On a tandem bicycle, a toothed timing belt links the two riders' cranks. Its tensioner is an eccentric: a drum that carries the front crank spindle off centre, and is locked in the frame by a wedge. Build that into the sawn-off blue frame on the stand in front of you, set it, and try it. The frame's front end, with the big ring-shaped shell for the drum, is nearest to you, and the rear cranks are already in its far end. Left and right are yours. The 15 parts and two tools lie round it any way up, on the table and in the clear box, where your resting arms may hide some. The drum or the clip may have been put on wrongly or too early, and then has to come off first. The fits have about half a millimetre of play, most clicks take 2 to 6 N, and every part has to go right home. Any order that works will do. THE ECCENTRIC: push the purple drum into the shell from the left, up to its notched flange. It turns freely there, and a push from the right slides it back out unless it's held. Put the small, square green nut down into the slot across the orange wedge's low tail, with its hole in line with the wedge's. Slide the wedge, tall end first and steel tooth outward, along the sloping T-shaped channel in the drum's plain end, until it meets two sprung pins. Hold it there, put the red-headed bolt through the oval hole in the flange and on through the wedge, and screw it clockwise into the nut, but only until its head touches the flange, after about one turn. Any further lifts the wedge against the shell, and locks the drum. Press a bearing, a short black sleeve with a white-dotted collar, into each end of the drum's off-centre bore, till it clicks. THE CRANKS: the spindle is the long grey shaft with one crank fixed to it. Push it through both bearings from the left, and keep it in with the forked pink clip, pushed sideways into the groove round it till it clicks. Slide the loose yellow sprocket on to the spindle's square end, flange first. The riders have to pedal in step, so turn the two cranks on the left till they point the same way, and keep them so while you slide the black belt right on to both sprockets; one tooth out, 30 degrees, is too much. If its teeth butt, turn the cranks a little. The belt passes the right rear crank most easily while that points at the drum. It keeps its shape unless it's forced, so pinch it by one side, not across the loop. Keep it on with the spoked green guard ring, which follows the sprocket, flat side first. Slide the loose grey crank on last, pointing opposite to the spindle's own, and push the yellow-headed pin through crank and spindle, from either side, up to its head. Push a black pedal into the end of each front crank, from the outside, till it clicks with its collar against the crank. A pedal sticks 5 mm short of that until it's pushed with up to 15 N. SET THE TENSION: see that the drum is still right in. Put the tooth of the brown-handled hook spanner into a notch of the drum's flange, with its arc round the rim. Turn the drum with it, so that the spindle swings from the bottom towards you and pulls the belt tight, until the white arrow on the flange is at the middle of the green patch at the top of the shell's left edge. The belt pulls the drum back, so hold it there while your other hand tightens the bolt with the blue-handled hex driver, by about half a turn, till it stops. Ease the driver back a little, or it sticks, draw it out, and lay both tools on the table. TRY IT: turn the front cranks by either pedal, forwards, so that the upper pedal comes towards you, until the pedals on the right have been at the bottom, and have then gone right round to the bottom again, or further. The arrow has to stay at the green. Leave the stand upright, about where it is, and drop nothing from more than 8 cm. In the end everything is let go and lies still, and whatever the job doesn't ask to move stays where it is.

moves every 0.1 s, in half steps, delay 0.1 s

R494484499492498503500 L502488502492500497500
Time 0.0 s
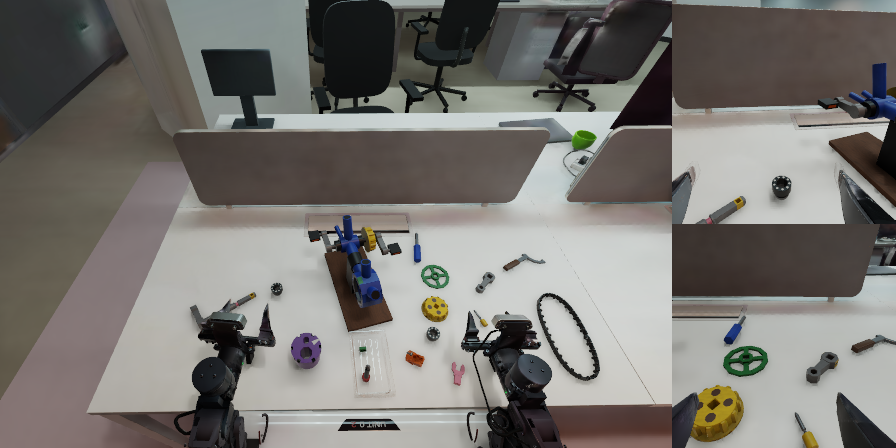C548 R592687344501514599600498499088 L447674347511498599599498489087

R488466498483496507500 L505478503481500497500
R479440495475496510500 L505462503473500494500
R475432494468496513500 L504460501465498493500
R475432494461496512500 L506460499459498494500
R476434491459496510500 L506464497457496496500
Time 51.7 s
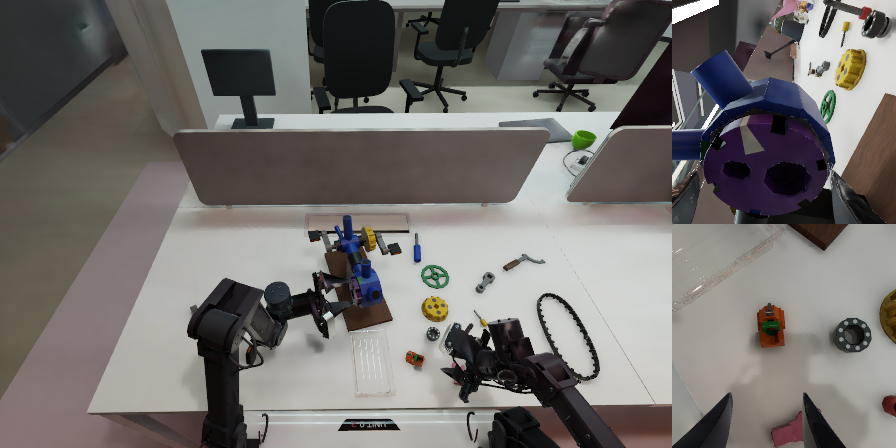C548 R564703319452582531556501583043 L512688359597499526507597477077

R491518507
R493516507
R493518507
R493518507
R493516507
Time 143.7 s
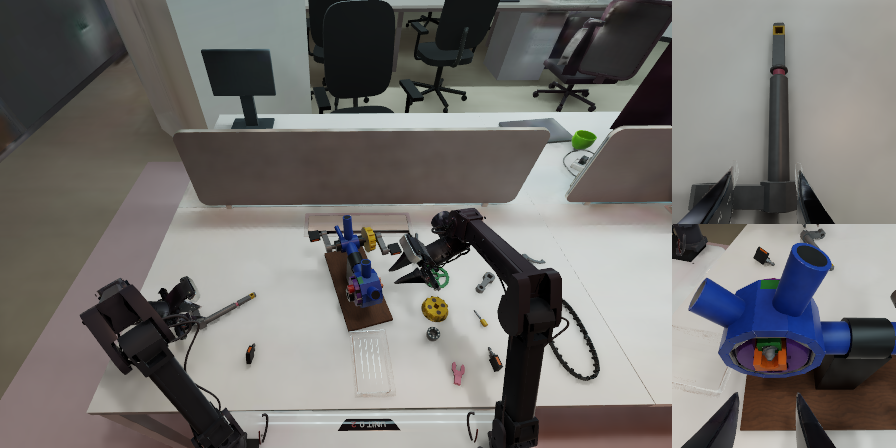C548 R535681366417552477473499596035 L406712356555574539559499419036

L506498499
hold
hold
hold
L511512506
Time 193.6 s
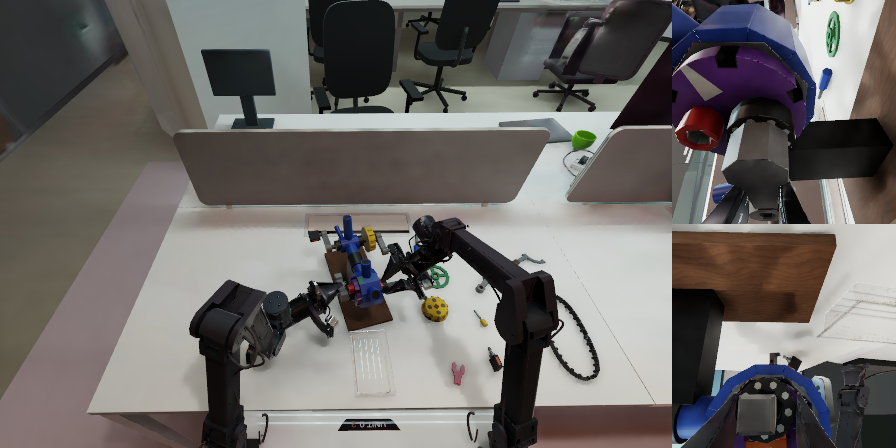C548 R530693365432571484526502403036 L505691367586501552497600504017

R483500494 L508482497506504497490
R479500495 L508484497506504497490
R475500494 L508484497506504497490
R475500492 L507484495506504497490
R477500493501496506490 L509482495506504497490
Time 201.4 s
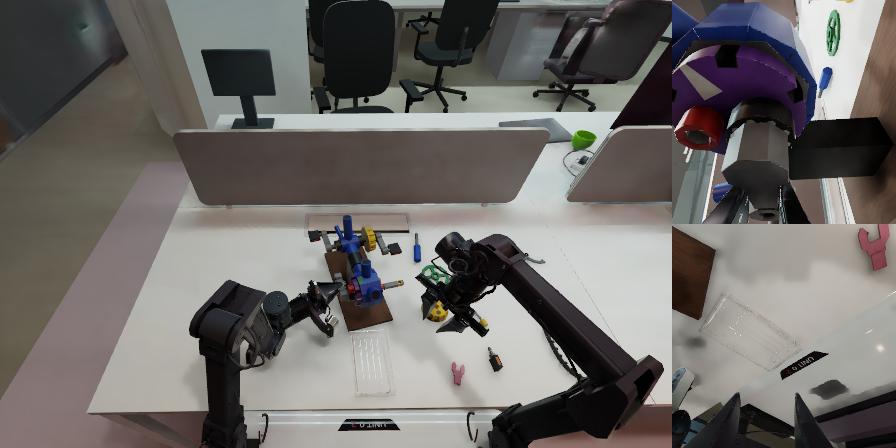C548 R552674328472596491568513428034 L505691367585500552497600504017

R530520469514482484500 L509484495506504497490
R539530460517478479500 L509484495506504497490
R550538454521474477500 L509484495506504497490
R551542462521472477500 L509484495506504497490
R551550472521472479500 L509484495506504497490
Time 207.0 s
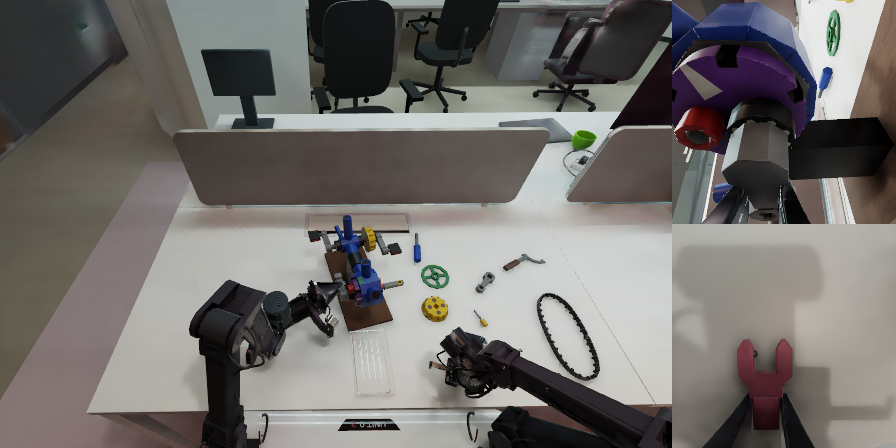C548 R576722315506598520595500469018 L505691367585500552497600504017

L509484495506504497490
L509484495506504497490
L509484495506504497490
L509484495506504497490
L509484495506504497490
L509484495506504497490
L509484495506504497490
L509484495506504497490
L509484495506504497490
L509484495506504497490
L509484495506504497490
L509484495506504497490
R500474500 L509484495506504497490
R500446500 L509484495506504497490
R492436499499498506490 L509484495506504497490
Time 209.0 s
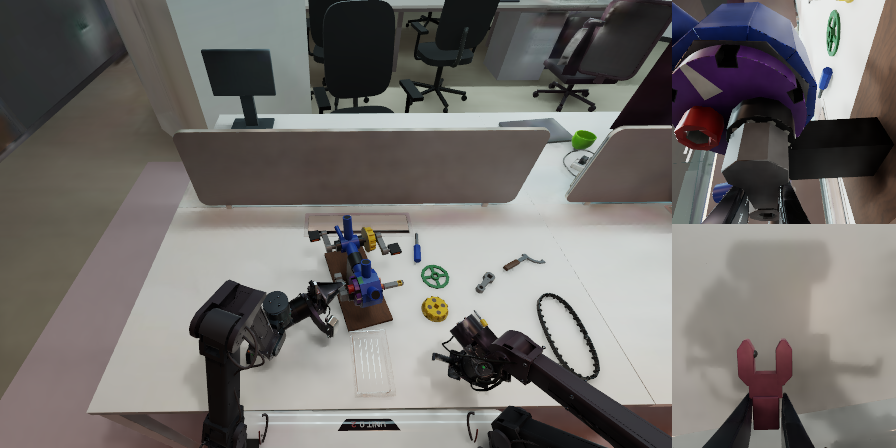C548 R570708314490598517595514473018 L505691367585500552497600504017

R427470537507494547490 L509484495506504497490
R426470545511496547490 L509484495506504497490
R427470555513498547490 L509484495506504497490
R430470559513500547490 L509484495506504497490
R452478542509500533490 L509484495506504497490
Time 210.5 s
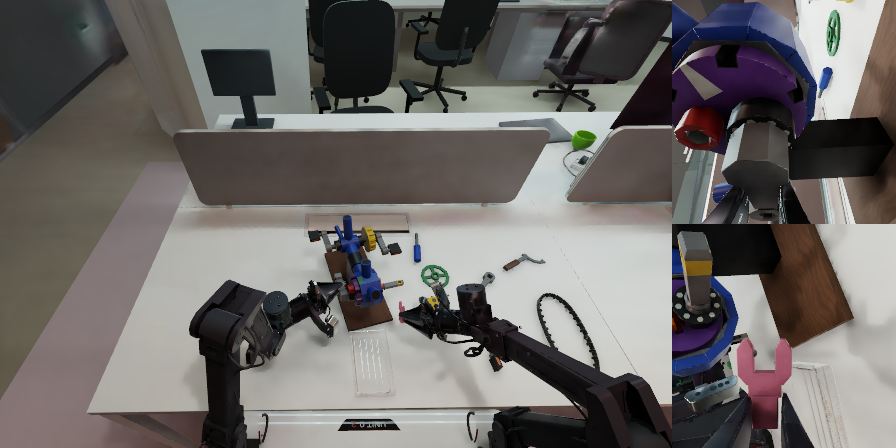C548 R539697347419547535543588481018 L505691367585500552497600504017

R489456524525484545490 L509484495506504497490
R494454513525480543485 L509484495506504497490
R495458497524474539486 L509484495506504497490
R496464484523468535486 L509484495506504497490
R492476471520462529490 L509484495506504497490
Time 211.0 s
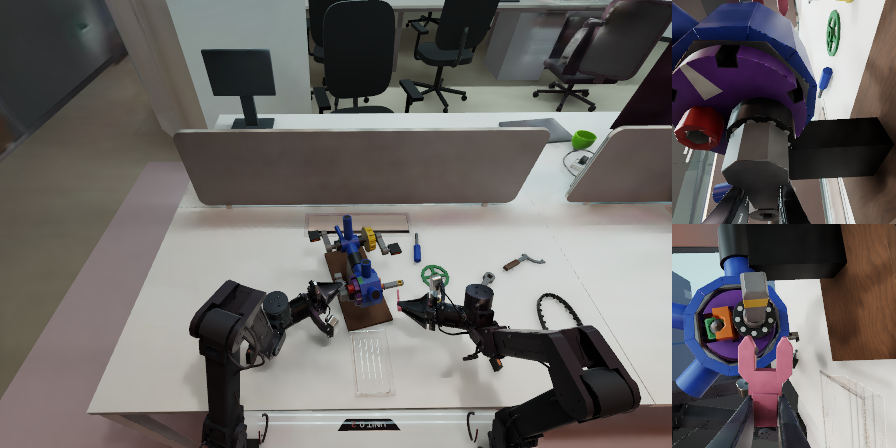C548 R538692351406515530514599494015 L505691367585500552497600504017

R489486463516460524490 L509484495506504497490
R483498468509462517490 L509484495506504497490
R482504476506466511490 L509484495506504497490
R486500484505478507490 L509484495506504497490
R492494497505488503490 L509484495506504497490
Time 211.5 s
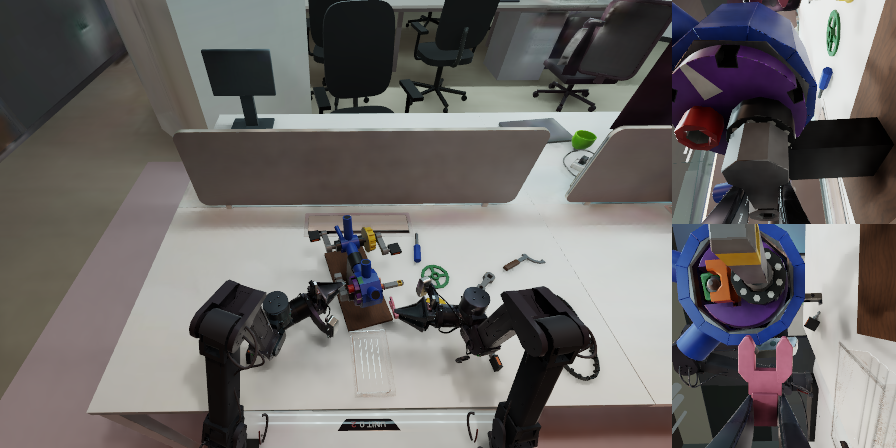C548 R534692346400500505500600499015 L505691367585500552497600504017

R493492509506494501490 L509484495506504497490
R494496515504496501490 L509484495506504497490
R496498511504496501490 L509484495506504497490
R496496511506496501490 L509484495506504497490
R496494511506496501490 L509484495506504497490
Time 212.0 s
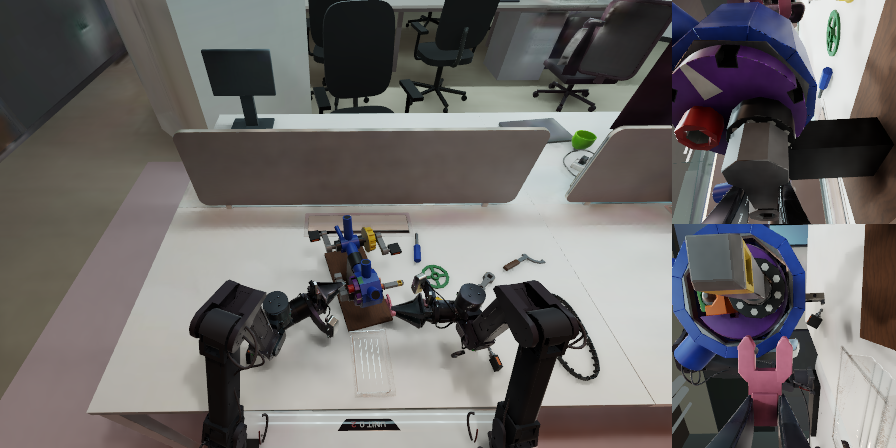C548 R533692349400499502499600498015 L505691367585500552497600504017

R495496509 L509484495506504497490
R498498502 L509484495506504497490
L509484495506504497490
L509484495506504497490
R500496498 L509484495506504497490
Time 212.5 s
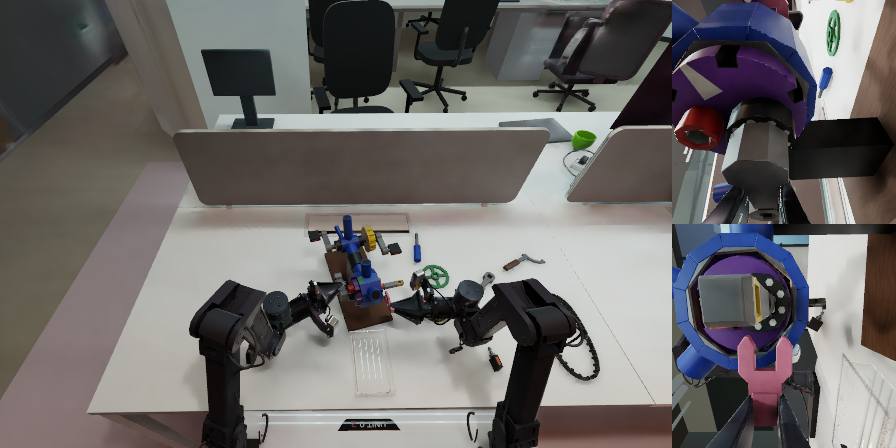C548 R532692350400498502498600499015 L505691367585500552497600504017

L509484495506504497490
L509484495506504497490
L509484495506504497490
L509484495506504497490
L509484495506504497490
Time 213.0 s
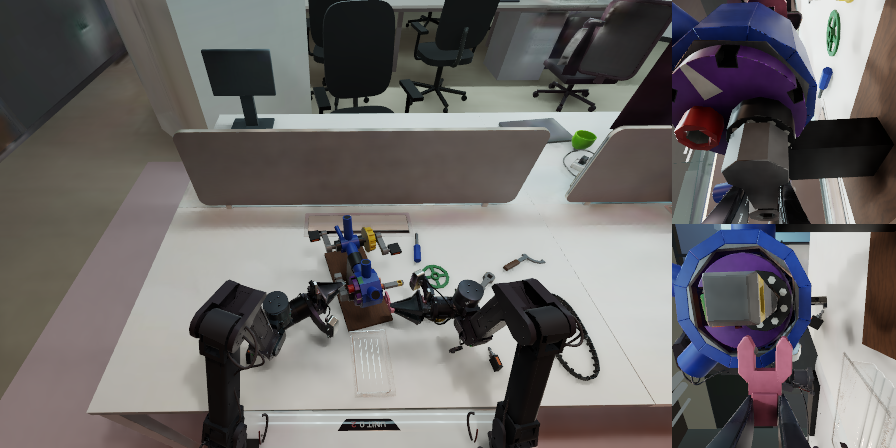C548 R532692350400498500498600500015 L505691367585500552497600504017

L509484495506504497490
L509484495506504497490
L509484495506504497490
L509484495506504497490
R499500506 L509484495506504497490
R498500512502502500490 L509484495506504497490
R496502515502504500490 L509484495506504497490
R494502515 L509484495506504497490
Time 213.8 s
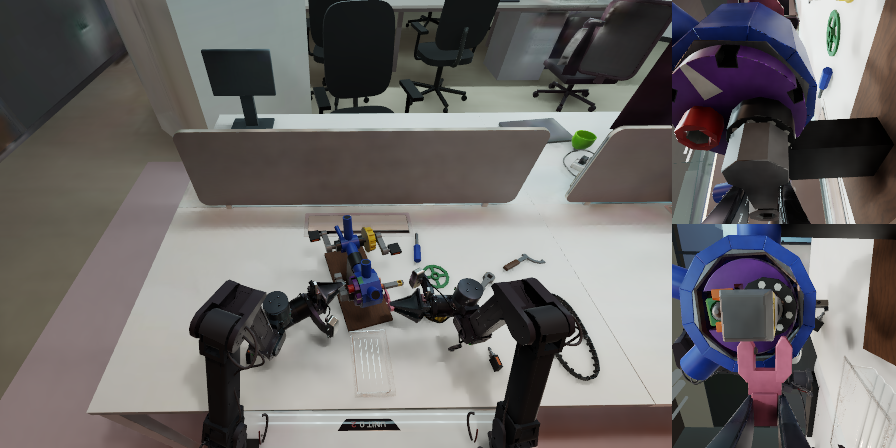C548 R532691351400498500498600502015 L505691367585500552497600504017

R490502512 L509484495506504497490
R487502508 L509484495506504497490
R489502510 L507484495506504497490
R492502515 L509484495506504497490
R495500519498504500490 L509484495506504497490
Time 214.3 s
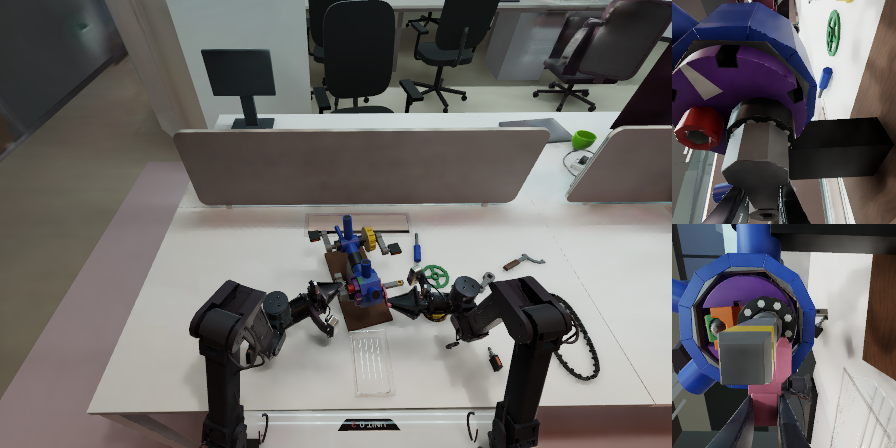C548 R531691354400498502498600503015 L505691367585500552497600504017

R495500521 L509484495506504497490
R497500523498506500490 L509484495506504497490
R496498517 L509484495506504497490
R497498519498508500490 L509484493506506497490
R497498523498508500490 L509484493506506497490
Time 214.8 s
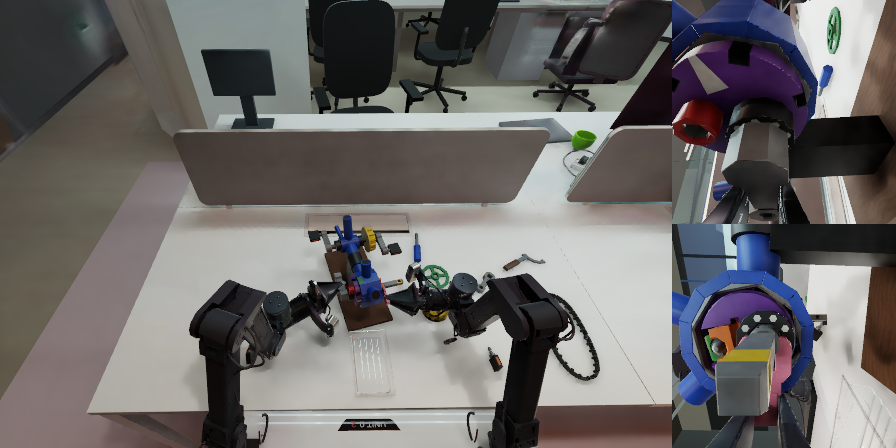C548 R530692356400498502498600503015 L505691368585500553497600504017

R498498527498510500490 L511484490506506497490
R498498531498512500490 L511486490506508499490
R498500527496512501490 L512486488506508499490
R500500524496512501490 L512488486504510499490
R499500520496510501490 L512488486504510497490
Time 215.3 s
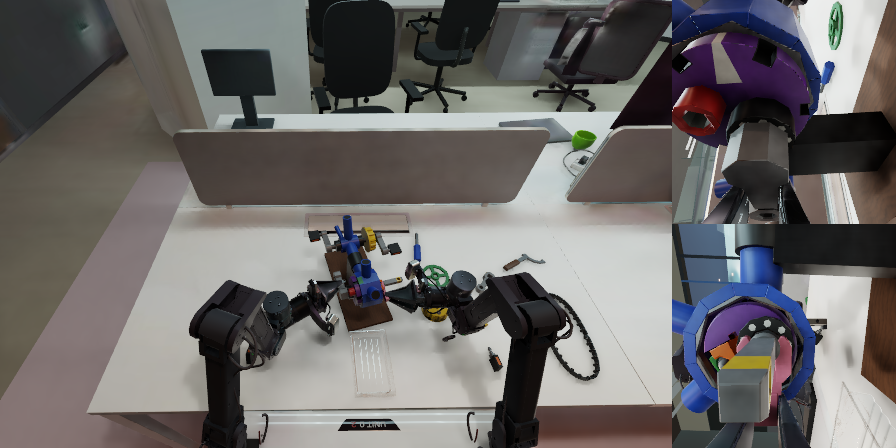C548 R530691358400498502498600504015 L505691369584500554497600504017

R500500516496510501490 L512488486504510497490
R500500514496508501490 L512488486506510497490
R502500514498508500490 L512488486506510497490
R501502510498506498490 L512488486506510497490
R501502506 L512488486506510497490
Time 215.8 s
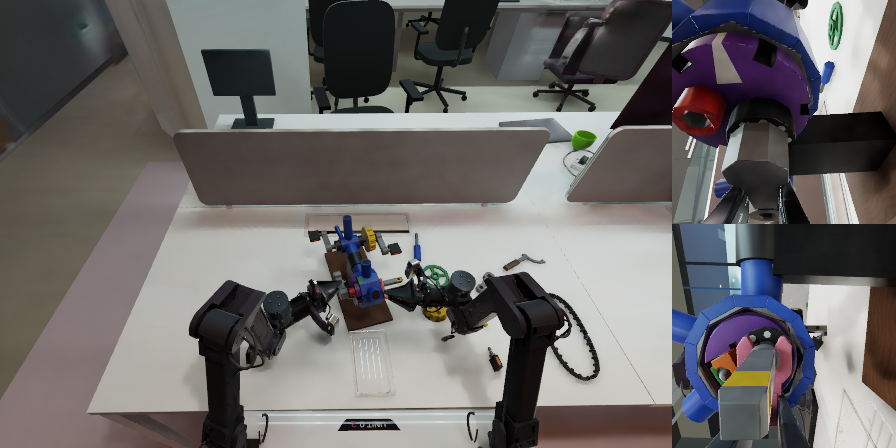C548 R529691360400497505498600503015 L505691369584500554497600504017

R501502504 L512488486504510497490
R501502504 L512488486504510497490
R501502504 L512488486504510497490
R501502504 L512488486504510497490
R501502504 L512488486504510497490
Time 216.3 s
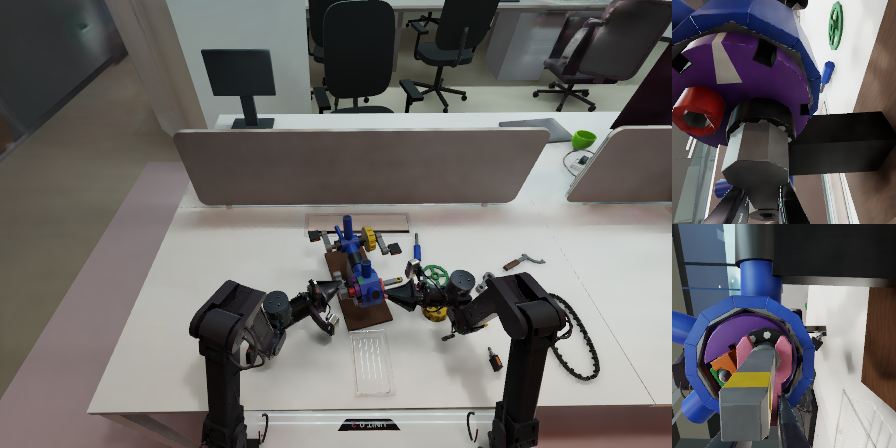C548 R529691360400498505498600503015 L505691369584500554497600505017

L512488486504510497490
L512488486504510497490
L512488486504510497490
L512488486504510497490
R500500502 L512488486504510497490
R500500500500500500490 L512488486504510497490
R500502500500500500514 L512488486504510497490
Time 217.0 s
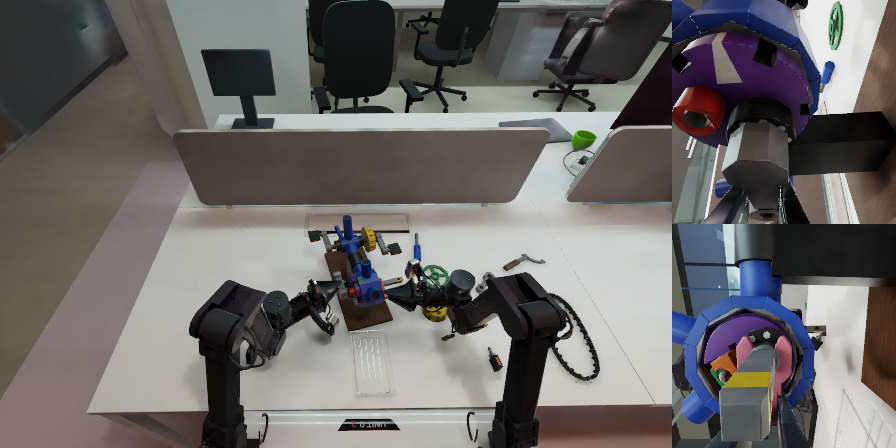C548 R529691360400498505498600503015 L505691369584500554497600505017

R500502500500500500511 L512488486504510497490
R500500498502500500509 L512488486504510497490
R499494494506498501500 L512488486504510497490
R499496494 L512488486504510497490
R499494496504496501500 L512488486504510497490
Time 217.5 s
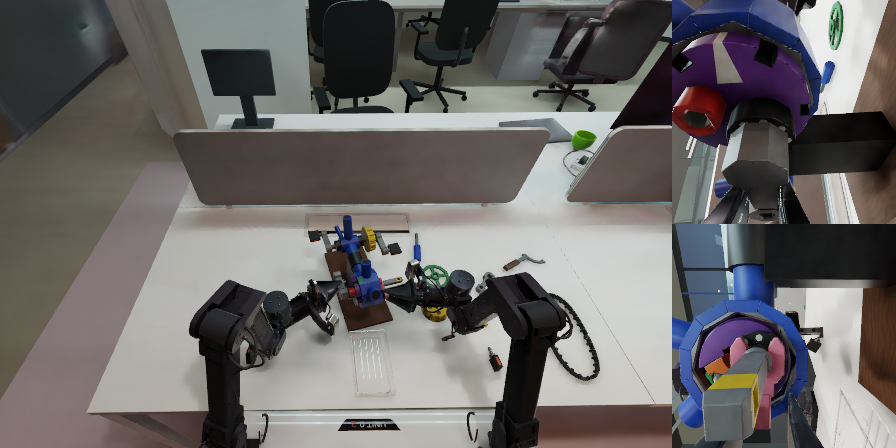C548 R529692360400499507499600501026 L505691369584500554497600505017

R515494494 L512488486504510497490
R527496492 L512488486504510497490
R529498492 L512488486504510497490
R522500483502492500500 L512488486504510497490
R517498477502488500500 L512488486504510497490
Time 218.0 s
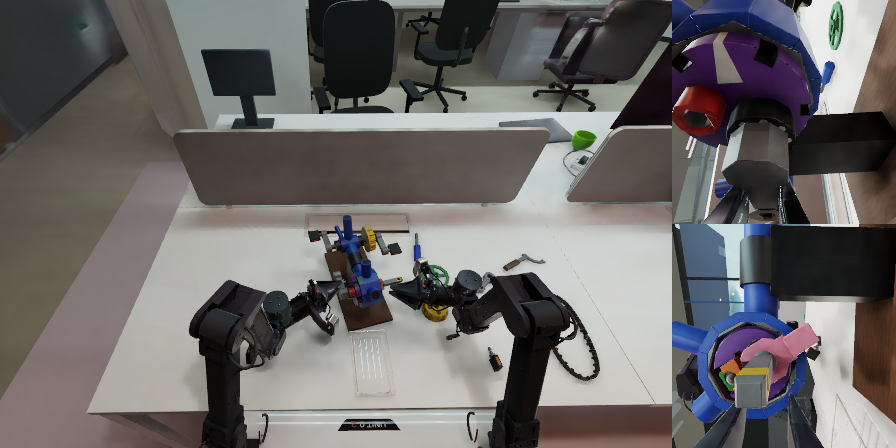C548 R534692363401498512499600502026 L505691369584500554497600504017

R517498475502488500500 L512488486504510497490
R515496476502488500500 L512488486504510497490
R513498476502486500500 L512488486504510497490
R511498478504486499500 L512488486504510497490
R511498476502488500500 L512488486504510497490
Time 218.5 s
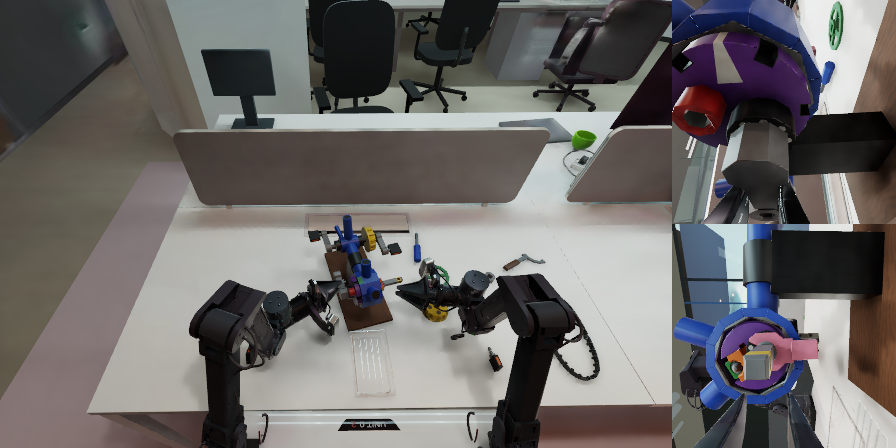C548 R539692363401499512499600502026 L505691369584500554497600504017

R505498479502488500500 L512488486504510497490
R501498478502488500500 L512490486504510497490
R497498478502486500500 L512488486504510497490
R497496478502488502500 L512488486504510497490
R497496478502488502500 L512488486504510497490
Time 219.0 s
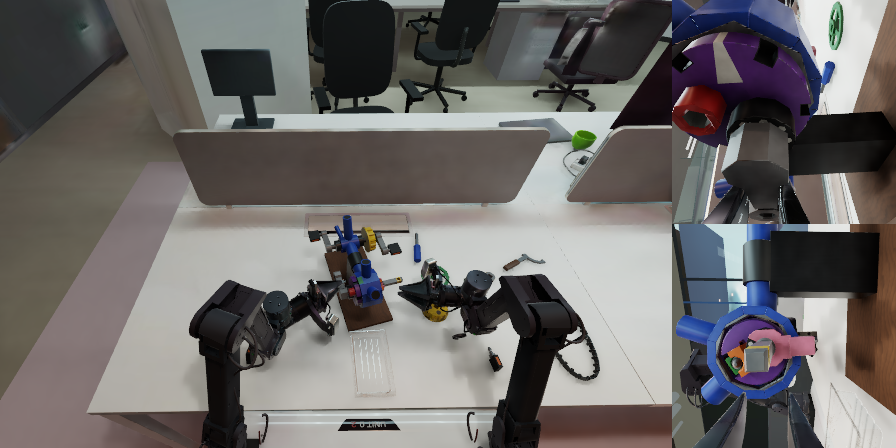C548 R540692363401499512499600502026 L505691369584500554497600504017

R497498480502488500500 L512488486504510497490
R498500484500490500500 L512488486504510497490
R499500490 L512488486504510497490
R499498494 L512488486504510497490
L512490486504510497490
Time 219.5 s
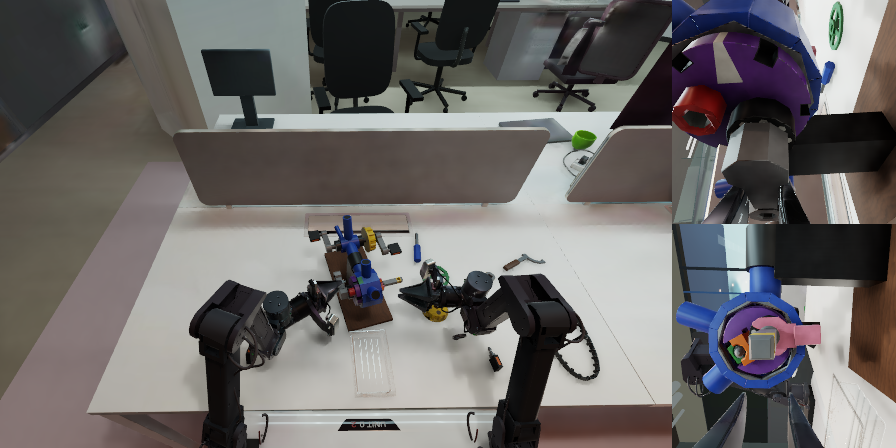C548 R540691360400498507498600503026 L505691369584500554497600504017

L512488486504510497490
L512488486504510497490
L512488486504510497490
L512488486504510497490
L512488486504510497490
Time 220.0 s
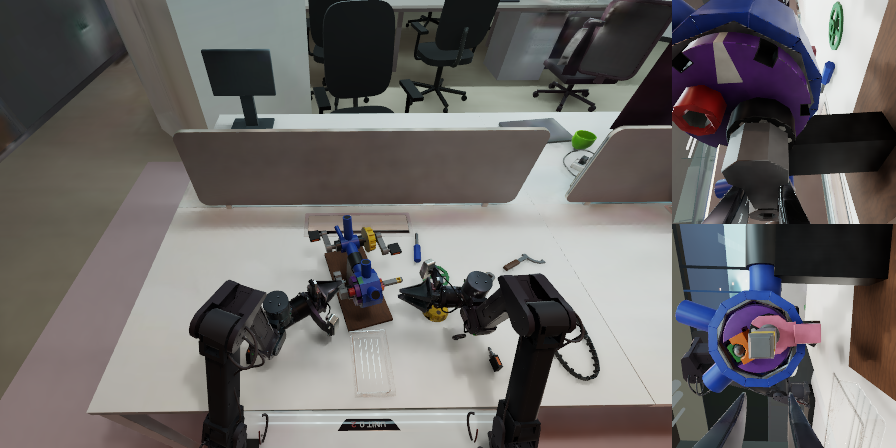C548 R540691360400498507498600503026 L505691369584500554497600504017

L505494491500506500490
L502498498498504500490
L498502500496504503490
hold
L499502494
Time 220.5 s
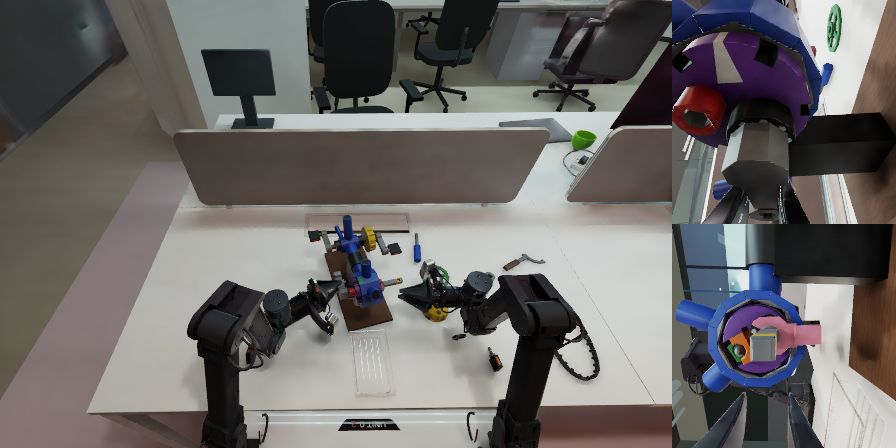C548 R540691360400498507498600503026 L505691369585501553497600503017

L503504490
L503502490
L504502485
L505502479
L507502481
